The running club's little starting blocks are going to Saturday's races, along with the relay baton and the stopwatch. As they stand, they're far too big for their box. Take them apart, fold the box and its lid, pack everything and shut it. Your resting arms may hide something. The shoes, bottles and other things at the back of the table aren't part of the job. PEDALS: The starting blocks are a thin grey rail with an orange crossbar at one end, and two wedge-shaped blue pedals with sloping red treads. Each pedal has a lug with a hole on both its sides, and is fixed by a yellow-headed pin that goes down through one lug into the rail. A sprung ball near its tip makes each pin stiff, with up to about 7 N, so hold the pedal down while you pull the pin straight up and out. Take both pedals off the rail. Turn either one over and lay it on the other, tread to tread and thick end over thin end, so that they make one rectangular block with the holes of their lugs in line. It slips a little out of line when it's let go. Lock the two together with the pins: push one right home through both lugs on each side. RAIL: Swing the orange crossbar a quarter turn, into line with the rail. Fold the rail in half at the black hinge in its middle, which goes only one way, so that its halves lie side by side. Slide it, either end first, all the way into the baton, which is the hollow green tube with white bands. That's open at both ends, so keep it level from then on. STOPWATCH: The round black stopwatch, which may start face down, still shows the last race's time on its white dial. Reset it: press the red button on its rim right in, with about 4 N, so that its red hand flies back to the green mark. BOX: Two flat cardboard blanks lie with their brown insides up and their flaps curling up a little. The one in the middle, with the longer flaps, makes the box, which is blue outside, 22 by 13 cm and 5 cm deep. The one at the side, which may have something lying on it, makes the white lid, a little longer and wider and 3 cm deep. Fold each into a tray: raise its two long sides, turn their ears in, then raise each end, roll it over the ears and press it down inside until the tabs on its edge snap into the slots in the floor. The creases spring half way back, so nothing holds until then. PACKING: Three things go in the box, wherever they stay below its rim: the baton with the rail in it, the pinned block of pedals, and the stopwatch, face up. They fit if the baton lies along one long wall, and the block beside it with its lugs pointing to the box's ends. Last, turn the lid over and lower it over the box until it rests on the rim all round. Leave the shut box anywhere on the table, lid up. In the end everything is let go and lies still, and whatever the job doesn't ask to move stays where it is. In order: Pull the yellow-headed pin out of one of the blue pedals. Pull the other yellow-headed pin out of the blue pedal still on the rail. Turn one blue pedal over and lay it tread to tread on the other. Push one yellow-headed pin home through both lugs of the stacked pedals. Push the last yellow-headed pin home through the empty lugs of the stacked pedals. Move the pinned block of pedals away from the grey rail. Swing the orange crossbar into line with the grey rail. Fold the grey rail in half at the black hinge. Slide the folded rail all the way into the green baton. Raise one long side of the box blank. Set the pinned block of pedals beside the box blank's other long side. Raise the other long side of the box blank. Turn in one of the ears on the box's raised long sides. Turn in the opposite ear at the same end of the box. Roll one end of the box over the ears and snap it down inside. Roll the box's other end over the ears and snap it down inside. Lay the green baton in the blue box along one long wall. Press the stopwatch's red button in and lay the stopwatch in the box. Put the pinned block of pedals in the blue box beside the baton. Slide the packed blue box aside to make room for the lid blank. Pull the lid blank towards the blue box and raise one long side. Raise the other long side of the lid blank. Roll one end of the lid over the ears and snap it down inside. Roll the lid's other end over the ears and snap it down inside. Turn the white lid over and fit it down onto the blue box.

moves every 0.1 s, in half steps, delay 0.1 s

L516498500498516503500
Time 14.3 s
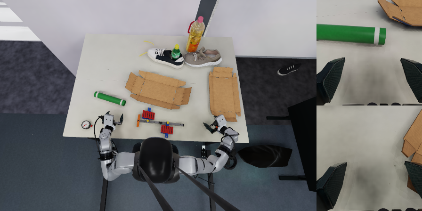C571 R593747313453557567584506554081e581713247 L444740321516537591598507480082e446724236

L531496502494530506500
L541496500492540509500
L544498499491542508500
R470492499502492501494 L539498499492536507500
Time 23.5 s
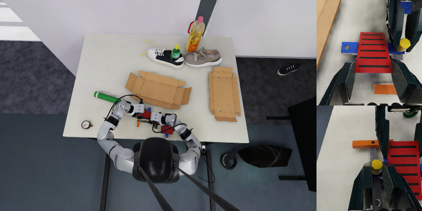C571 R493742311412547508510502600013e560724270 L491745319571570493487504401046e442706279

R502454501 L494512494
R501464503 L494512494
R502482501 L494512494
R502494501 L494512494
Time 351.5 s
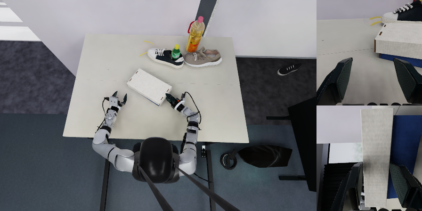C571 R522739349430505571503600496035e555720278 L451736354526511596596503473060e437708271

R500500500500500500517
R500500500500500500517
R500500500500500500510
hold
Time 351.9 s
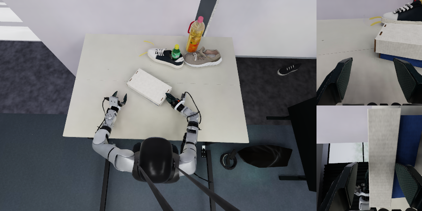C571 R522739349430505571503600496051e555720278 L451736354526511596596503473060e437708271

hold
hold
hold
R500500500500500500518
R500500500500500500518
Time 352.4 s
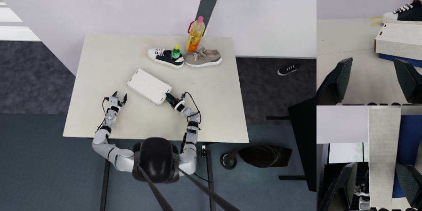C571 R522739349430505571503600496056e555720278 L451736354526511596596503473060e437708271

R500500500500500500510
hold
hold
hold
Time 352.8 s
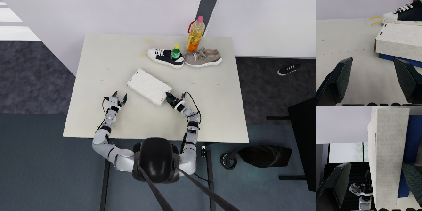C571 R522739349430505571503600496069e555721277 L451736354526511596596503473060e437708271

hold
R514498487
R530494475
R539484467
R538474469
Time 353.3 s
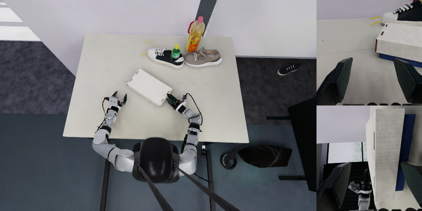C571 R526739346430506571504600495069e557722275 L451736354526511596596503473060e437708271

R528476479
R530456480
R536440477
R530446483
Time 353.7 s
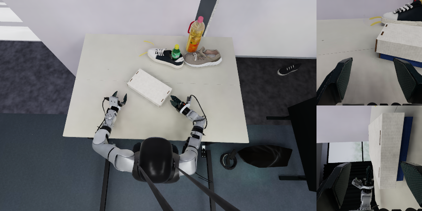C571 R531735341430506571504600495069e559724271 L451736354526511596596503473060e437708271

R517466491
R506492497
R505498498
R503500499
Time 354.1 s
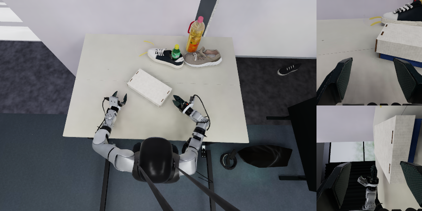C571 R533729340430505571503600497069e560724270 L451736354526511596596503473060e437708271

R503502499
hold
hold
hold
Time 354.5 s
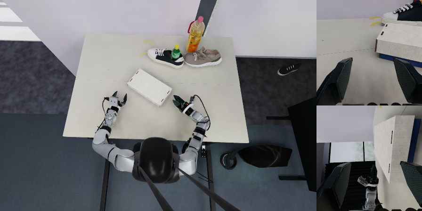C571 R534730340430505571503600496069e560724270 L451736354526511596596503473060e437708271

hold
hold
hold
hold
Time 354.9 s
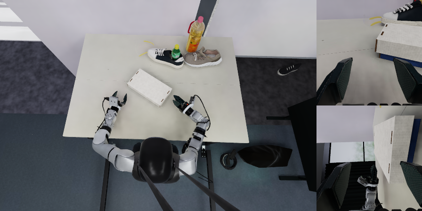C571 R534730340430505571503600496069e560724270 L451736354526511596596503473060e437708271

hold
hold
hold
hold
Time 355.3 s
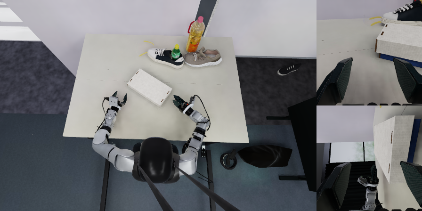C571 R534730340430505571503600496069e560724270 L451736354526511596596503473060e437708271

done
